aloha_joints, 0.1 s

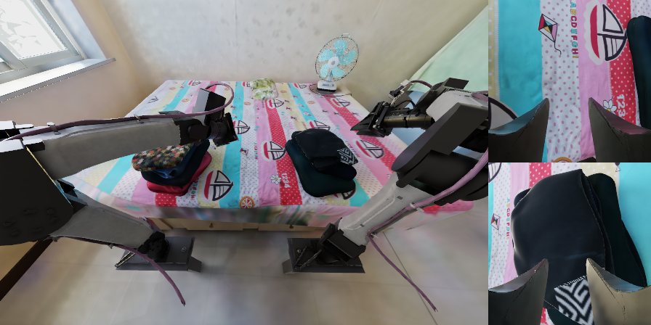R joints -42 104 97 -47 -47 -12, 394 -471 240, 79 29 -55, 0 -89 -46, 39. L joints -36 84 67 -18 -13 -39, 359 45 213, 78 -28 -57, -3 -91 41, 40. Camera -86 -9 567, 67 1 -75, 1 -100 0
[-0.622, 1.470, 1.164, -0.312, -0.230, -0.674, 0.46, -0.730, 1.817, 1.700, -0.826, -0.827, -0.208, 0.45]

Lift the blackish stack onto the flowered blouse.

[-0.808, 1.640, 1.319, -0.267, -0.449, -0.877, 0.46, -0.805, 1.977, 1.939, -0.979, -0.910, -0.380, 0.46]
